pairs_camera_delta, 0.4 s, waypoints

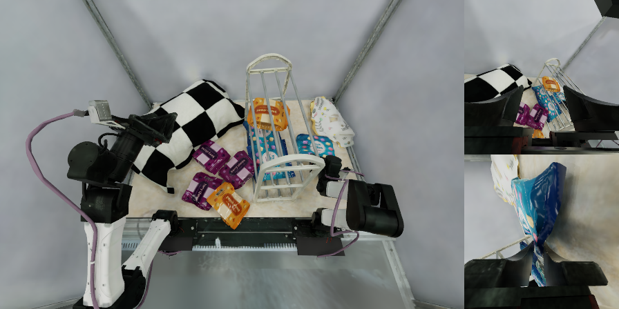R 399 13 909, 28 -43 86, -15 86 48, 21. L -194 -106 503, 35 -89 28, 79 12 -60, 90. Camera 856, -4 -49 -87

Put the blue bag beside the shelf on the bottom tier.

R: position x=+4 y=+0 z=-4 rotation rx=-0.1 ry=+0.9 rz=-0.5 grip=-21 | L: position x=+0 y=+0 z=+0
